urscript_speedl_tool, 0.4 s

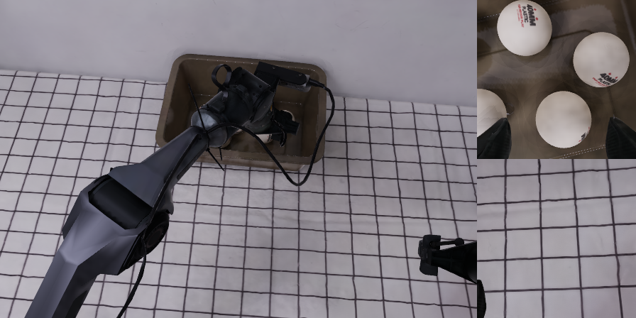R 328 672 237, 4 87 48, 100 0 -10, 100. L 49 755 516, 16 92 37, 94 -2 -35, 57. Camera 815, 0 86 51, 100 0 0

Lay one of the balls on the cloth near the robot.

speedl(in_tool([0.000, 0.000, 0.000, 0.00, 0.00, 0.00]), a=5) # right
rq_move(0) # right
speedl(in_tool([-0.016, 0.001, 0.049, -0.01, -0.01, 0.00]), a=5) # left
rq_move(134) # left
